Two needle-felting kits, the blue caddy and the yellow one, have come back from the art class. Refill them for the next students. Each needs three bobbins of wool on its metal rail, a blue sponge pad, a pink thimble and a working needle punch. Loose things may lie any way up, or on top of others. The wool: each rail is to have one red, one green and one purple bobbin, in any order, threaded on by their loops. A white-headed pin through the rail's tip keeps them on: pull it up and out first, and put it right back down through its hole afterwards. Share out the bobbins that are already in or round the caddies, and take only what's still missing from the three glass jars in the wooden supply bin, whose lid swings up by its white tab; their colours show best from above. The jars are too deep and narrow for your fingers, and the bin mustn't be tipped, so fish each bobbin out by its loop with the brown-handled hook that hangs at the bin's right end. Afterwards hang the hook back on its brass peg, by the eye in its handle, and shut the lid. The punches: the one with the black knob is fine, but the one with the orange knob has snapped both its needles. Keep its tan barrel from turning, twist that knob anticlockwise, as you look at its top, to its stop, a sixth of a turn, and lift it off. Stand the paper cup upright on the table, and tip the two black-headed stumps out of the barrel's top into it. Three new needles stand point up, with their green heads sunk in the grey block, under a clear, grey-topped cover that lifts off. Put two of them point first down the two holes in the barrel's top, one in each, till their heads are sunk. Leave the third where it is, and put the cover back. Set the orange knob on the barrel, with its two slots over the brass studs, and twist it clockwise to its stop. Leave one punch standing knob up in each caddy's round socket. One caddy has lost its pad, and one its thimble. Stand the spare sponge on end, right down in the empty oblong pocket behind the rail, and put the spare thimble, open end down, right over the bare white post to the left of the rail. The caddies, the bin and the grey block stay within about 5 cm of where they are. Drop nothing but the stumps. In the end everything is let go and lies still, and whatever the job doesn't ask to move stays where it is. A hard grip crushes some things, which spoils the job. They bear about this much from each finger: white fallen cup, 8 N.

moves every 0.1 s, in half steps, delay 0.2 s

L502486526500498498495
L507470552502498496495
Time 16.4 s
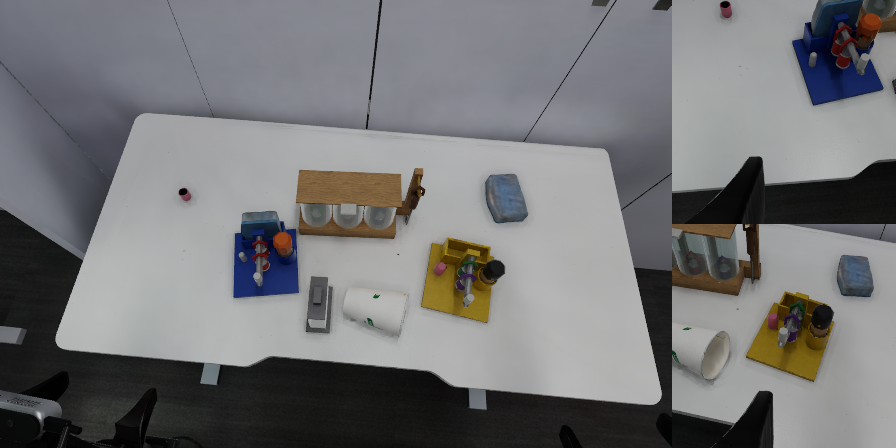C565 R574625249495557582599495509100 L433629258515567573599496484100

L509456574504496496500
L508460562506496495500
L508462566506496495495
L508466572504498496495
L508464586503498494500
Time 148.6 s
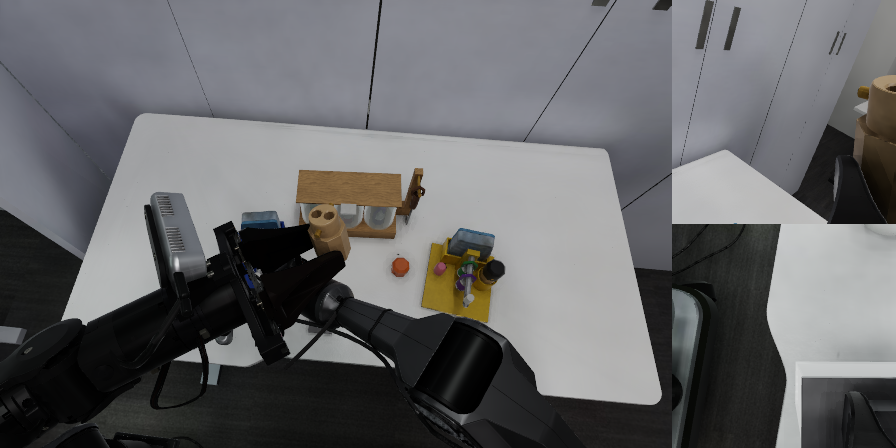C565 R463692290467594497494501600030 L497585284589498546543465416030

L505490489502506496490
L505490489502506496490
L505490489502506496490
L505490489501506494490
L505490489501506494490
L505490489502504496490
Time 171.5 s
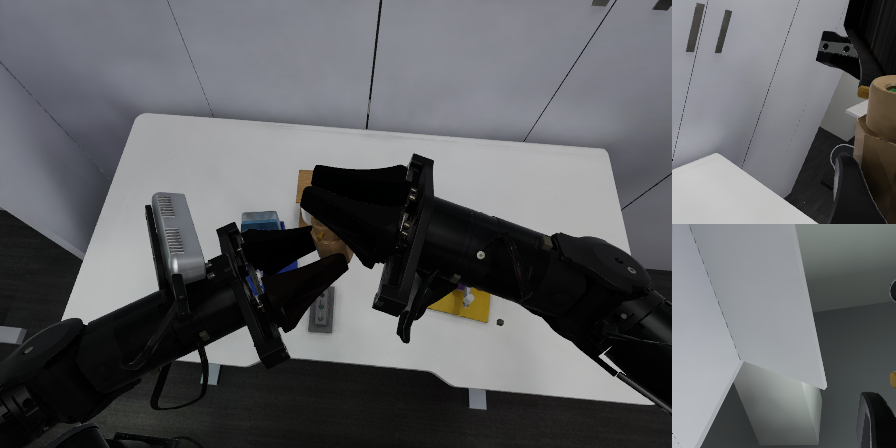C565 R492570289406486530474475407018 L497584283590496544540465416030

R553478485
R558464479500494500500
R537422483498494500500
R515388489496494498500
R490420525470494501500
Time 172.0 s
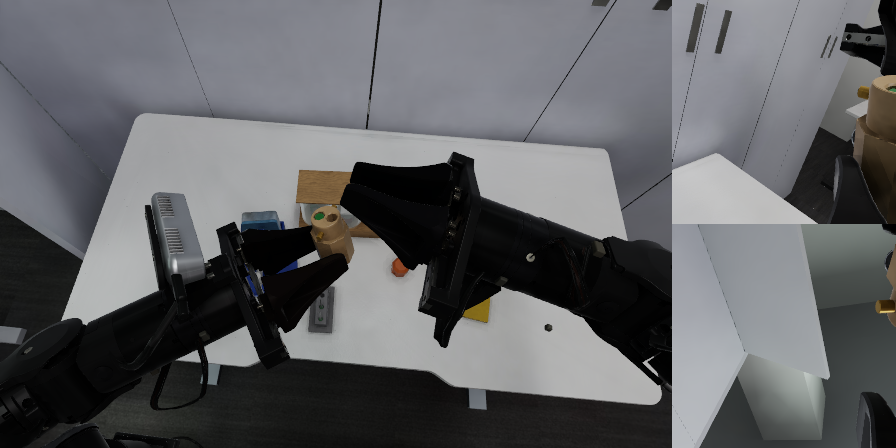C565 R500567288406486531473474407018 L497584283590496544540465416030

R477476560444498501500
R468554587426498501500
R467598599422500499500
R468616589426502501500
R471618581428502503500
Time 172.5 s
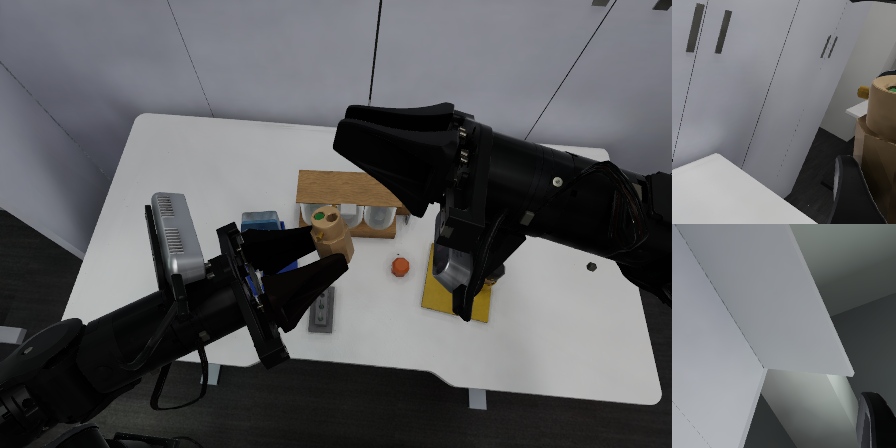C565 R497559294405493529478449417018 L497584283590496544540465416030

R474622571428504503500
R478628566426504505500
R481632560426506505500
R483634556426508505500
R486636549426508503500 L500500500513500507490
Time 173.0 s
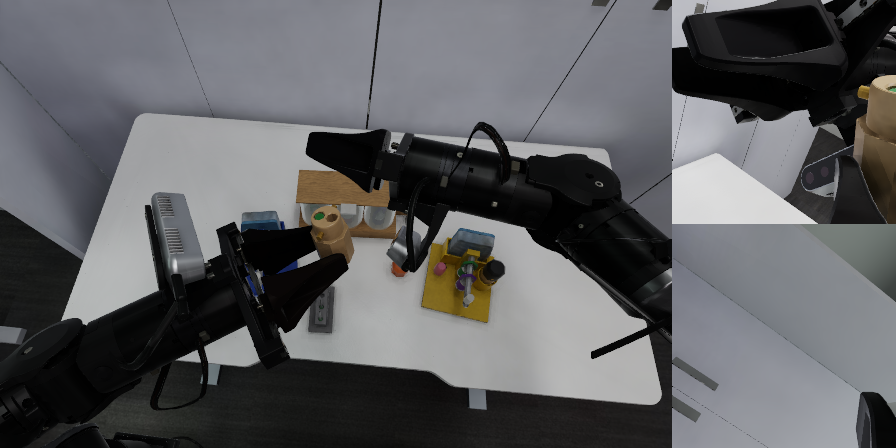C565 R491584309405508530478416451018 L497584283590496544540465416030

R488638545426510503500 L500500500525500514490
R491642537426512503500 L500500498534500521490
R493642531424512503500 L500500498538500523490
R496644522424514503500 L500502500538498525490
R500644518426516503500 L498504502538498525490
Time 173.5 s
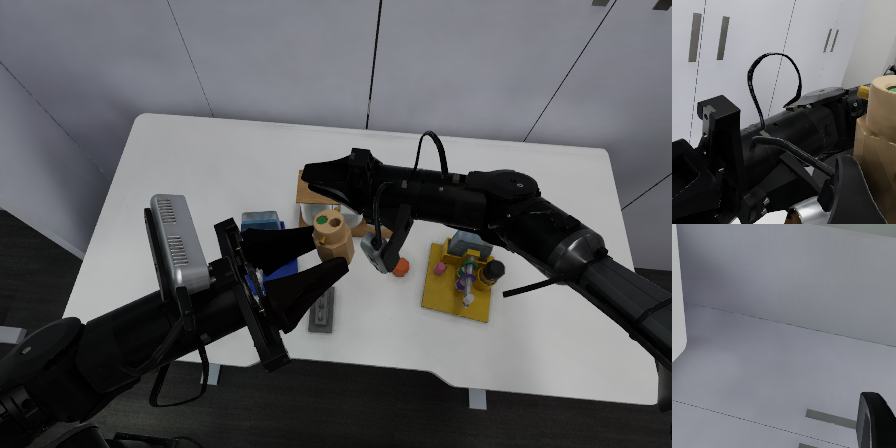C565 R488612317406522528477403498018 L498584283590497543541478412030

R503644510426518503500 L498504504526498518490
R504644504426518501500 L499506506515496511490
R508644497426520501500 L499504506507496505490
R511644491426520499500 L497504508
R515644485426522499500 L497506506
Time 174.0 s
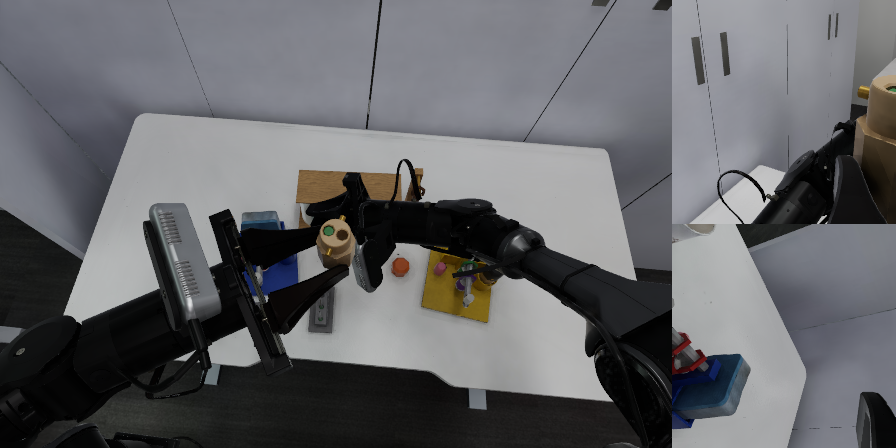C565 R488642318409535523480415548018 L498584282591499542542500409030

R516642478426522499500 L497506506
R519640470427524497500 L497506506
R523638464427526497500 L497506506
R524636458427526497500 L499506506
R526634451429528494500 L499506506
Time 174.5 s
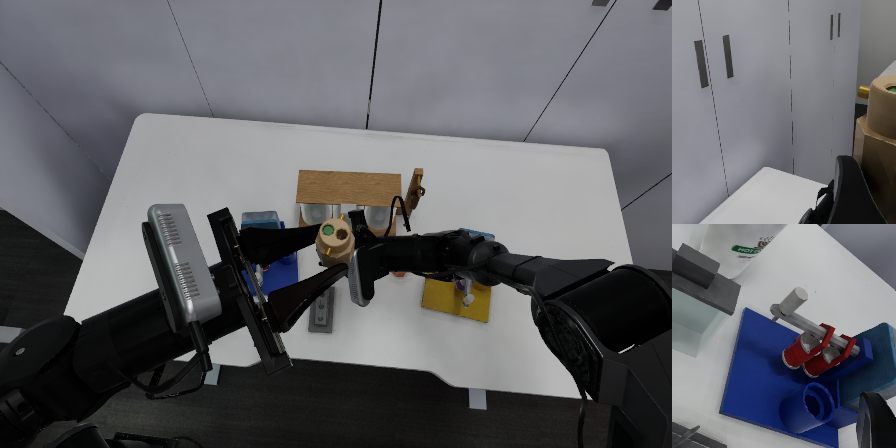C565 R491672313413547516488449585018 L498584282591498542542501409030

R529630445429528494500 L497506506
R531628439429530492500 L497506506
R522584458451520496500 L497506506
R512542479474512498500 L499506506
R504510496490504501500 L499506506
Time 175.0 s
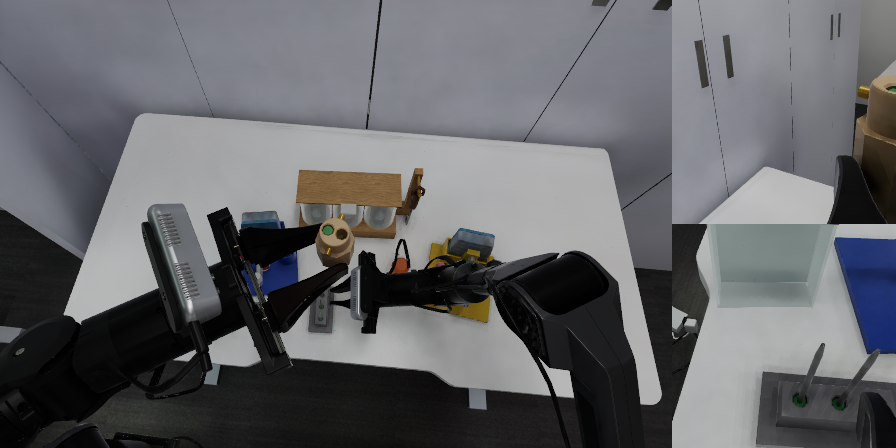C565 R496698303419558507504494600018 L498584282591498542542501409030

L499506506
L499506506
L499506506
L499506506
L499506506
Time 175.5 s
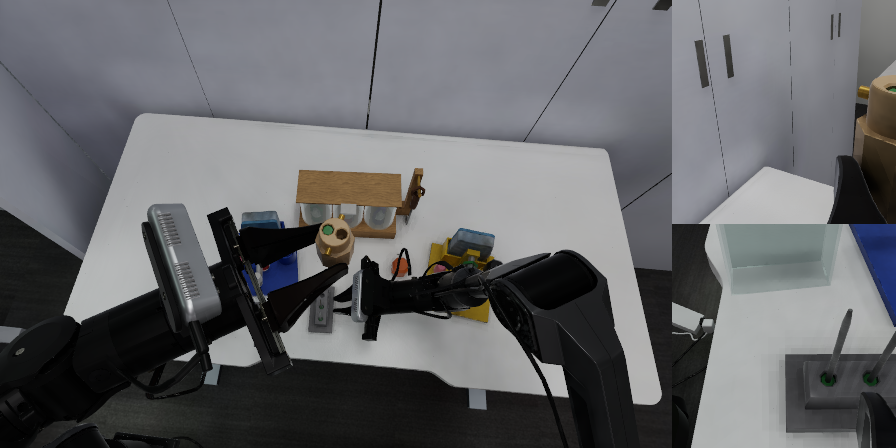C565 R497702301420559506508501600018 L498584283591499542542501409030

L499506506
L499506506
L499506506
L498506504
L498504504
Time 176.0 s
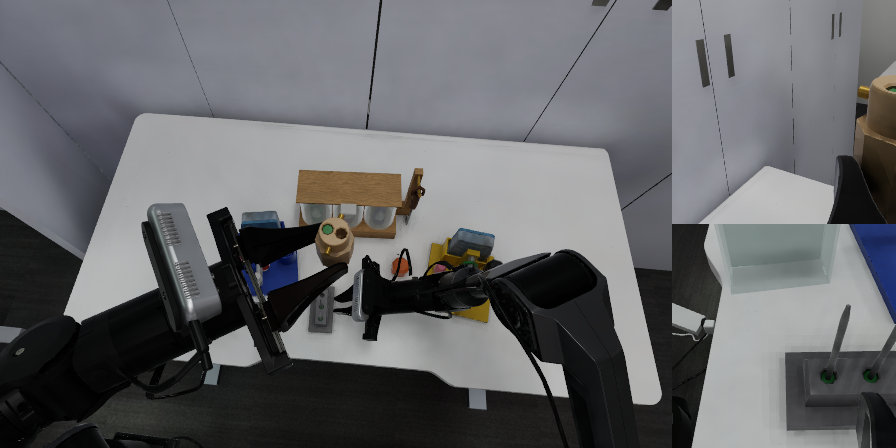C565 R498702301419559505508502600018 L498584283590499543543501410030

L498504504
L498504504
L498504504
L498504504
L498504504
L498504504
L500504502
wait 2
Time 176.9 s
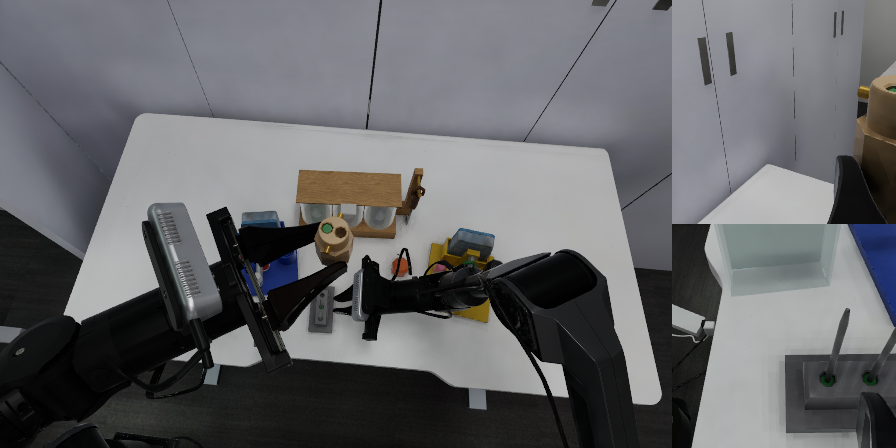C565 R497702301419559505508502600018 L497584283590499543543501410030

hold
hold
R494502501501500508500
R488506501501500514500
R484508501502500520500
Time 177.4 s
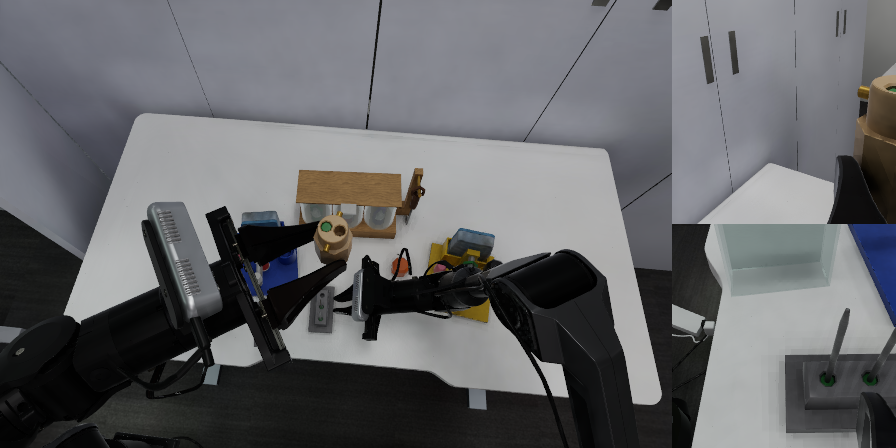C565 R497702301419558505508502600018 L497584283590499544544501410030

R484506505504500522500
R483506508504500524500
R483504508504500524500
R489502507503500516500
R494498505503502508500
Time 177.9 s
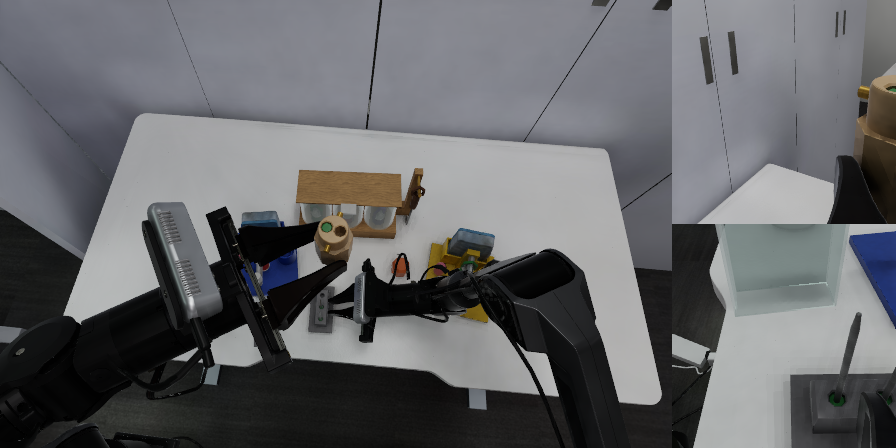C565 R494704301412547504507503600018 L497584283590499544544501410030

R492498505503502506500
R490502503503500506500
R488504501503500506500
R486506501
R486506503503500506500
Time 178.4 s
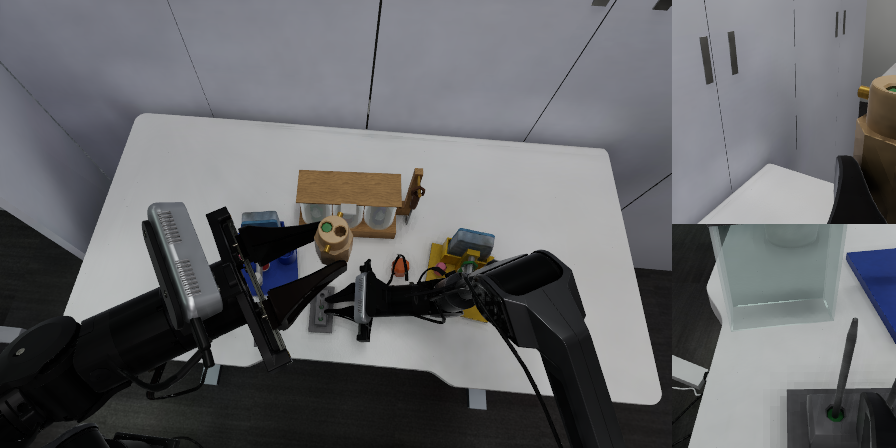C565 R493705301409541505507504600018 L497584283590499544544501410030

R484504501503500506500
R482504498503500506500
R482504498
R484504497
R486504499
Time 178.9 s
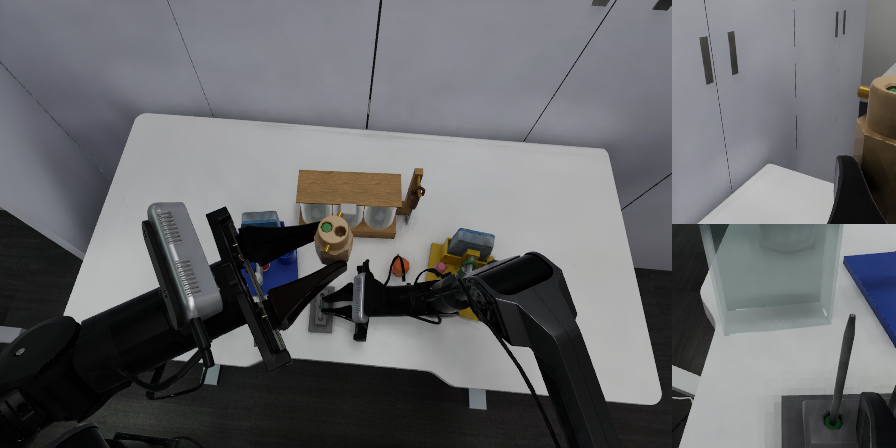C565 R491706302408538506508504600018 L497584283590499544544501410030

R490502499
R492500499
R494500499
R494500499
R496500498
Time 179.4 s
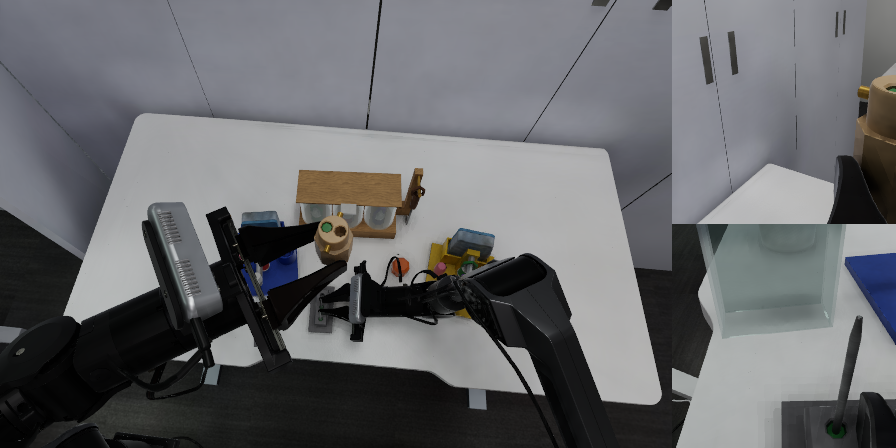C565 R490707302408538506508503600018 L497584283590499544544501410030

R496500498
R496500498
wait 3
R498500498502500500493
R500500500500500500493
R500500500500500500490
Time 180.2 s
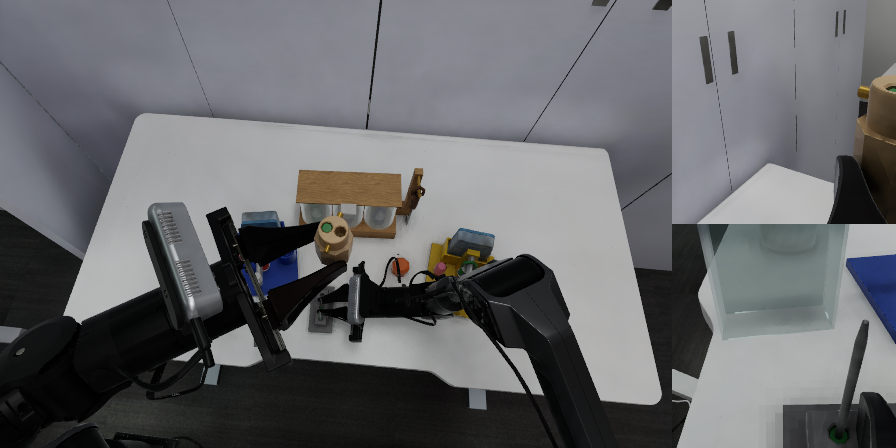C565 R489707302408538506507503600016 L497584283590499544544501410030

R500500498500500500492
R500500500500500500495
hold
hold
hold
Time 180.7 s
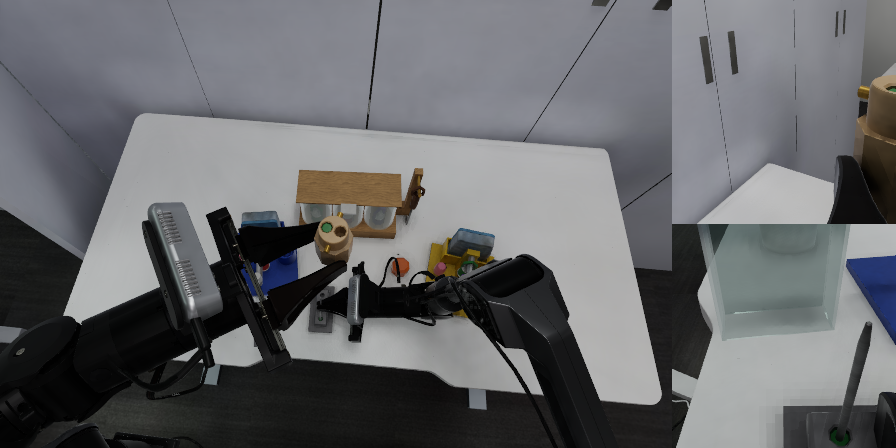C565 R489707302408538506507502600003 L497584283590499544544501410030

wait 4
R500492500 L500500500481502490490
R502484500 L500500500464502477490
R502474498 L500498500449502468490
R502466498 L502496500445502465490
R502454498 L502494498461502473490
R502448498 L504496496481504486490
R499424510512496501499 L504496496493504493490
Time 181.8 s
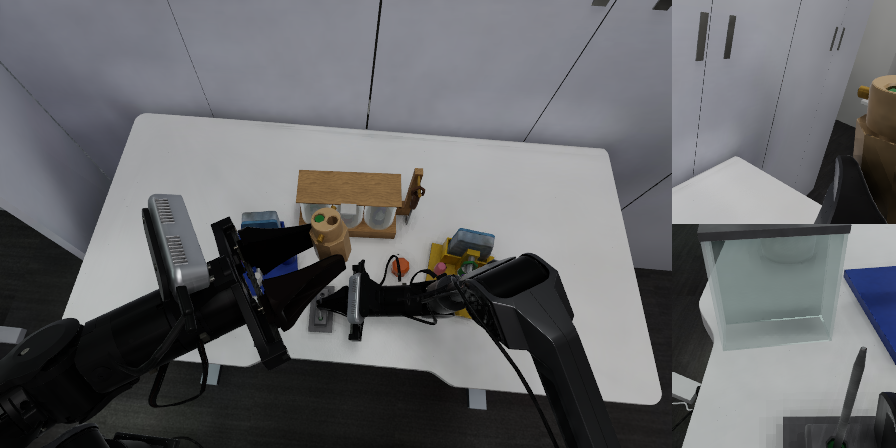C565 R489703302407537506507501600003 L497585284589498545543472414030

R496406520526492502499 L504496496
R495388533546488500499 L504496496
R494380543562486500499 L502496498
R496376543570486500499 L502494498
R498374542574486499499 L502496498
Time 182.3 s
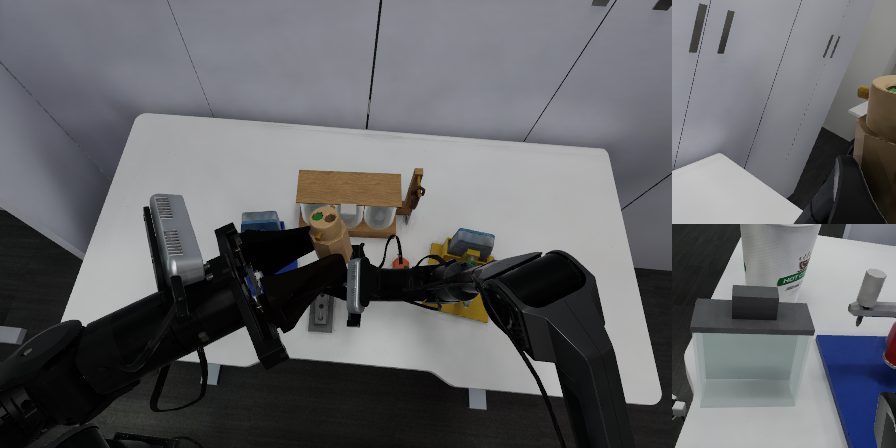C565 R486685307406532508503485599003 L497585283589497545541465416030

R500370544576488499499 L502496496
R504366542578490499499 L502496498
R507364535578492497499 L502496498
R509364531578492497499 L502496498
R512362525578494495499 L502496498
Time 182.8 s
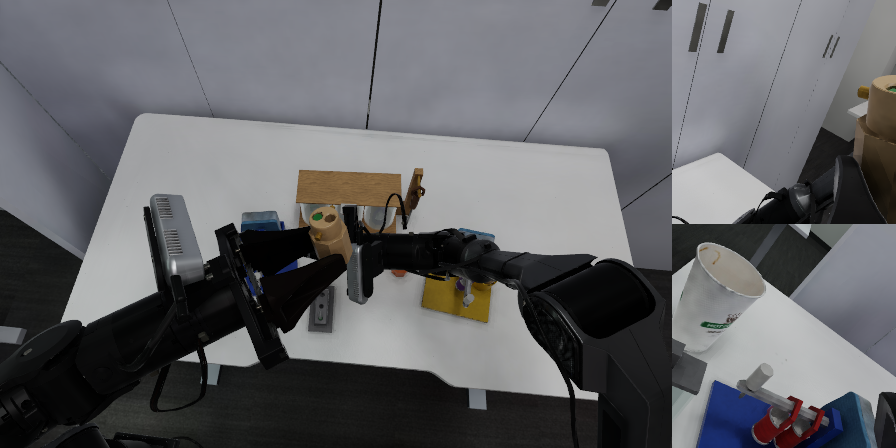C565 R484658314404524512494438578003 L497585283589497545541465416030

R514362521578496495499 L502496498
R517362514578498495499 L504496498
R519362510578498495499 L504496498
R522362504578500493499 L502496498
R526362500578502493499 L502494498
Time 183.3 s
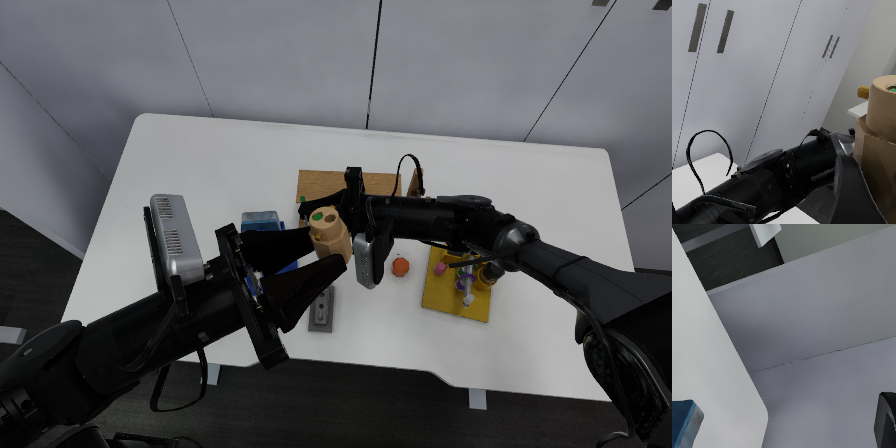C565 R485629317403516517490406534003 L497585283589496545541465416030

R528364493578504493499 L502494498
R529364489576504493499 L502496498
R533366483576506493499 L502496498
R536368479576508493499 L502496498
R538370472576510493499 L502496498
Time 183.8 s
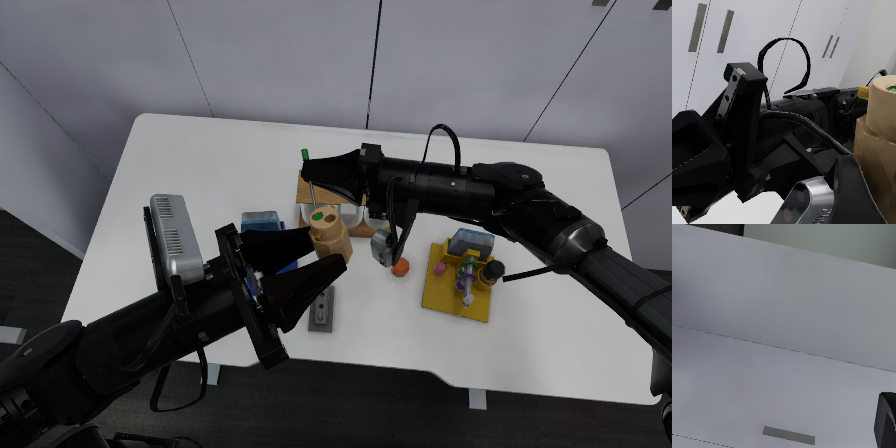C565 R488601314402508521488403480003 L497585283589496545541465416030

R539370468576512493499 L502496498
R541372462576512493499 L502496498
R542374458576514493499 L502496498
R546380452576516493499 L502496498
R547384444578518495499 L502496498
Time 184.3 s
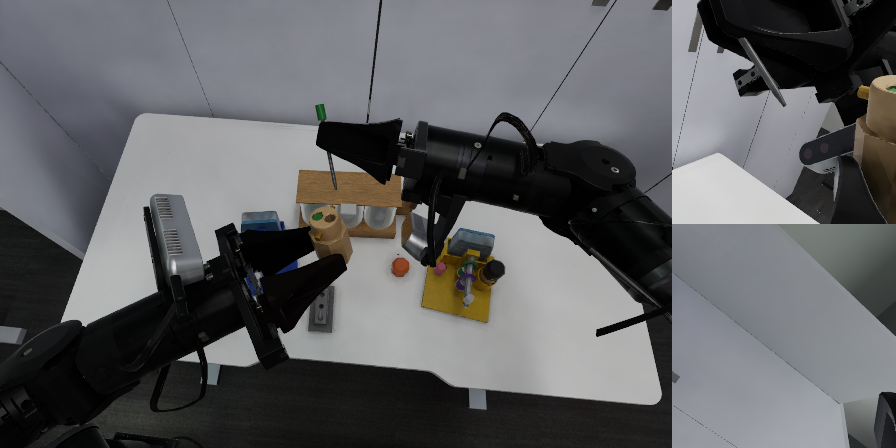C565 R494574305403498524485427433003 L497585283589496545541465416030

R538420436572518495499 L502496498
R528452431568518496499 L502496498
R498498460542514496499 L502496498
R471524487520512498499
R459524512504510500499
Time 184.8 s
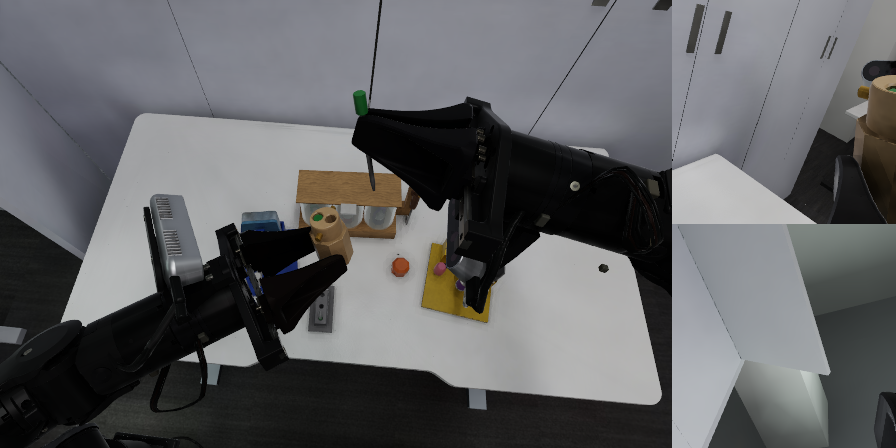C565 R500556291404488526479470407003 L497584283590496544540465416030

R456514522498508500499
R474518520496508500499
R489522515498508500499
R501516510498506502499
R503512510498506500499
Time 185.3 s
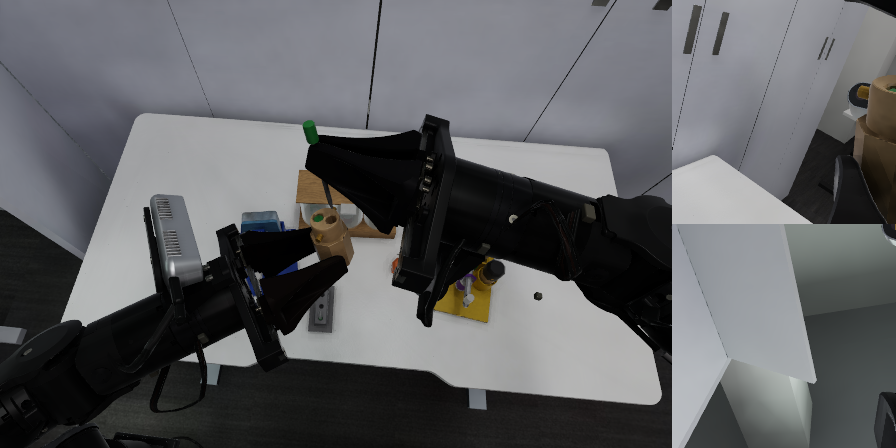C565 R492560289404487526477475406003 L497584283590495544539464415030

R503506510496506500499
R505506512496506500499
R505506510496506500499
R503506510496506500499
R505506512496506498499
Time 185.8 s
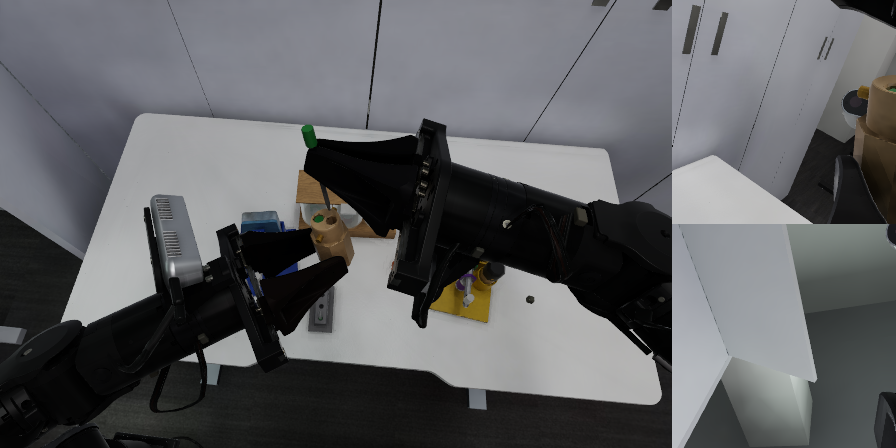C565 R492561289405486527477476406003 L497584283590495544539465415030

R505506510496506498499
R505506510496506500499
R505506510498506500499
R505506510
R505504510498506498499
R505504512496506498499
R505504512496506498499
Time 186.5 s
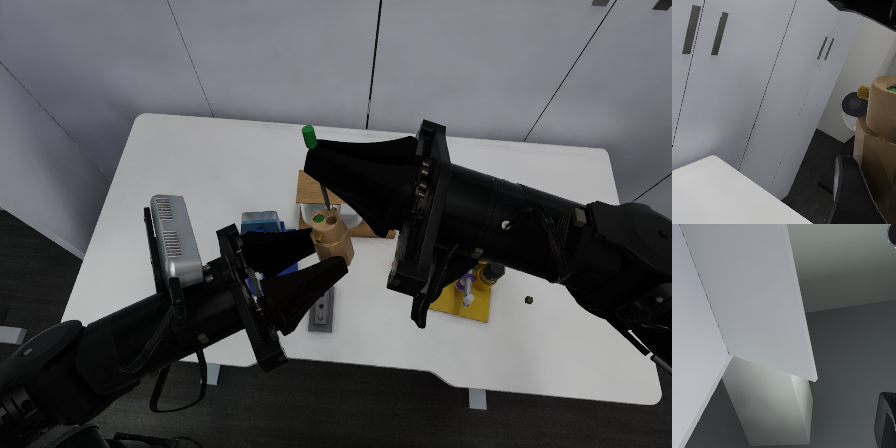C565 R492561289405486527477476406003 L497584283590495544539465415030

R505504510498506498499
R505504510498506500499
R505502510496506500499
R505504510496506500499
R505504510496506500499
R505504510
R505504510
R503504510
R503502508
R503502506
R503502506
R502502504
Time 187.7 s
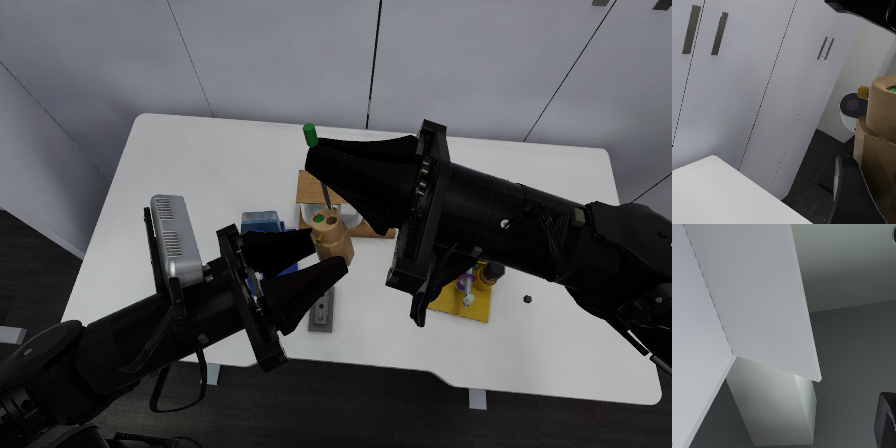C565 R492561290405486528476475406003 L497584283590495544539465415030

R502502504
R504506502
R504508498
R504510496
R505508493
R506506495
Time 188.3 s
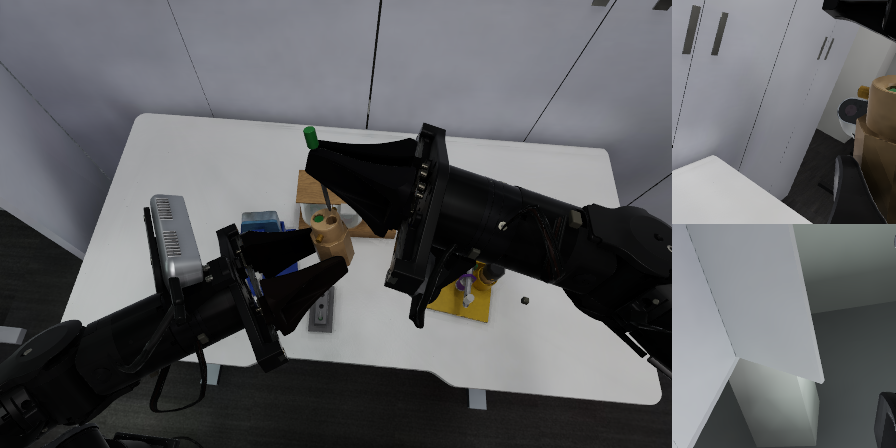C565 R492562290405487529475474407003 L497584283590495544539465415030

R504502498
R504504500
R506508499
R508512499
R508514497
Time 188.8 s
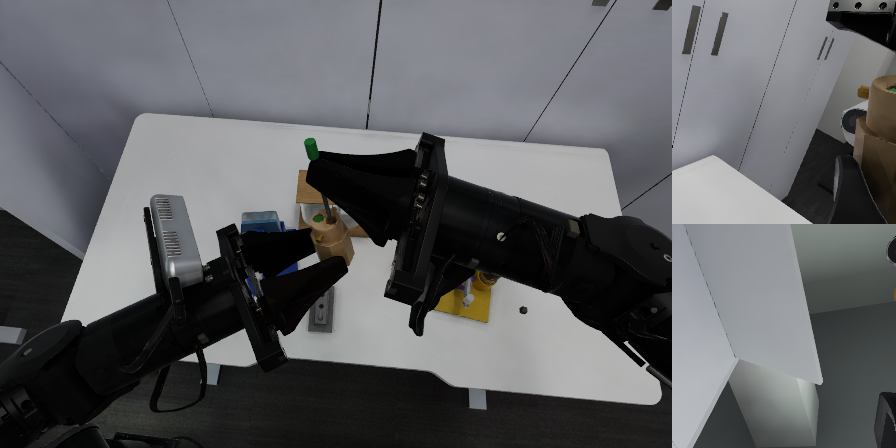C565 R492564289405487529475474407003 L497584283590495544539465415030

R508512497
R508512497
R508510495
R507510493
R507510493
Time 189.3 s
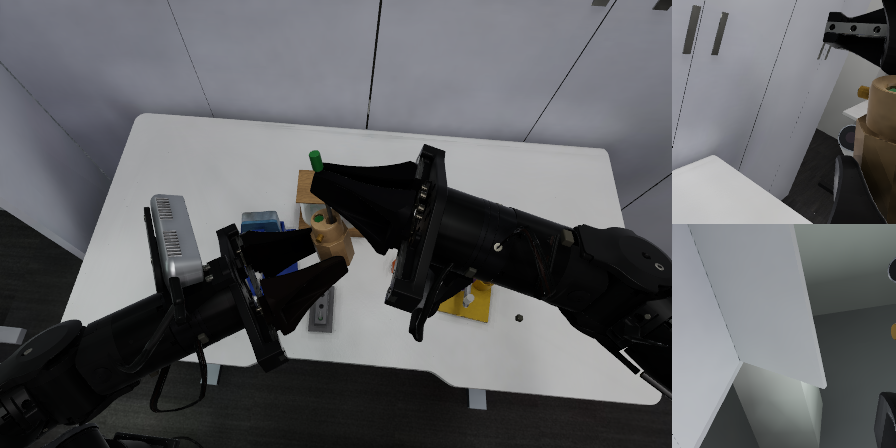C565 R493567289405487530474474407003 L497584283590495544539465415030

R507512493
R506506495
R504502496
R504500498
R504500498
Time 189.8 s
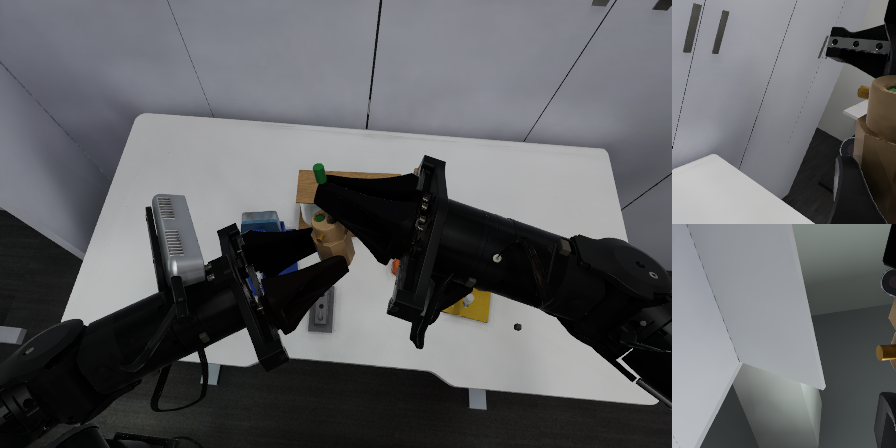C565 R494569288405487530474474407003 L498584283590496544539465415030

R504500498
R504500498
R504500500
R504500500
R504500498
R504500498
R504500498
R504500498
R504500500
hold
R502496498
R502496498
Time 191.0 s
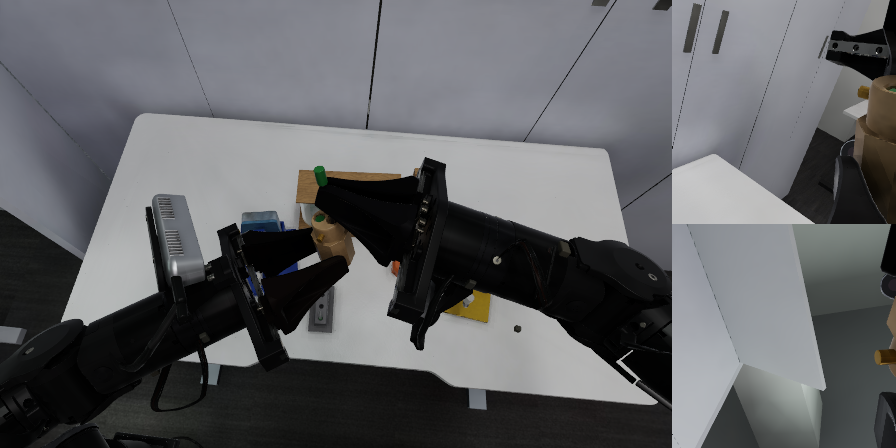C565 R494570287405487530474474407003 L498584283590496544539465415030

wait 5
R500500500500500500517
R500500500500500500517
R500500500500500500511
hold
hold
hold
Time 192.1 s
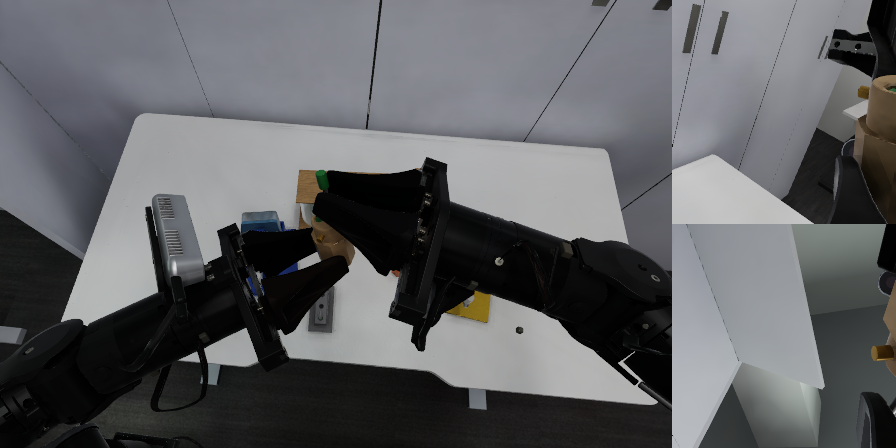C565 R494569287405487530474474407018 L498584283590496544539465415030

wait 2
R518498496
R535496493
R556490501496504502500
R565484508493506507500
R552466547480516520500
R538448583469524531500
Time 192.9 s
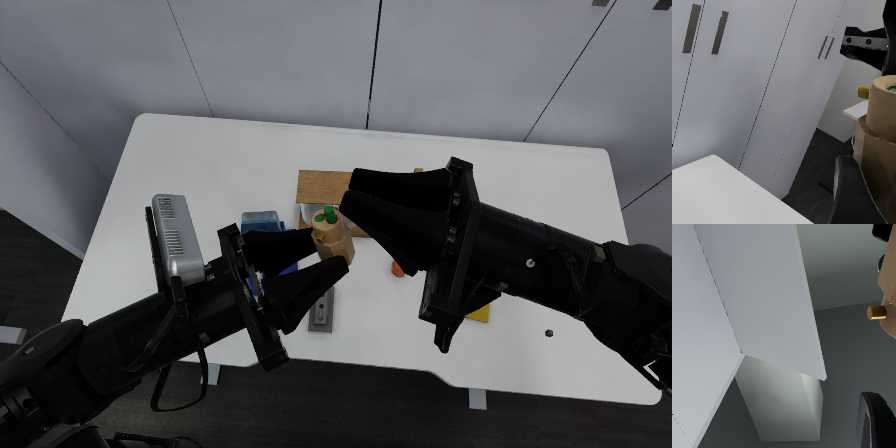C565 R500568287406485531473474407018 L498584283590496544539465415030

R528444614457532540507
R531450638448536547507
R521484647438536544507
R509512646432532542500
R492544635429526537505
